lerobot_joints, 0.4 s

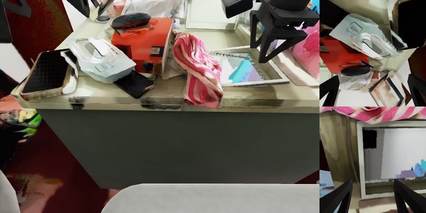R joints -127 60 -93 -112 34 41 -76, 393 -161 73, 12 1 -99, 99 -3 11, 54. L joints -82 111 -30 -136 -9 -62 -58, 334 217 168, 57 0 -82, 0 100 0, 89. Torso joints 240. Base. Camera 64 59 236, 70 0 -72, 0 -100 0
{"right_j1.pos": -127.1, "right_j2.pos": 60.3, "right_j3.pos": -93.1, "right_j4.pos": -112.3, "right_j5.pos": 34.2, "right_j6.pos": 40.6, "right_j7.pos": -75.6, "right_grip.pos": 60, "left_j1.pos": -81.7, "left_j2.pos": 110.9, "left_j3.pos": -29.6, "left_j4.pos": -136.3, "left_j5.pos": -8.5, "left_j6.pos": -61.6, "left_j7.pos": -57.8, "left_grip.pos": 99, "t1.pos": 240.0, "forward.pos": 0.0, "left.pos": 0.0, "turn_left.pos": 0.0}

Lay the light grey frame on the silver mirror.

{"done": true}
